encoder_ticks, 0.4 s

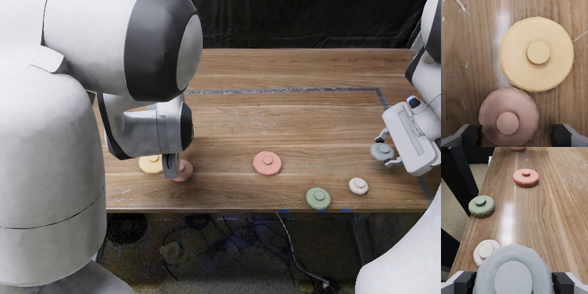R joints 7 23 -36 -134 52 120 -114, 411 -398 105, 0 57 -82, 100 0 0, 62. L joints -31 21 16 -146 -23 164 -38, 433 169 61, -1 -1 -100, 100 -1 -1, 58. Camera -98 54 781, 62 -1 -79, -2 -100 0
2128,2305,1641,521,2634,3408,755,62,1695,2284,2234,388,1782,3913,1620,58

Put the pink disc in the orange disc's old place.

2128,2305,1641,521,2634,3408,755,20,1682,2264,2237,364,1797,3924,1594,58
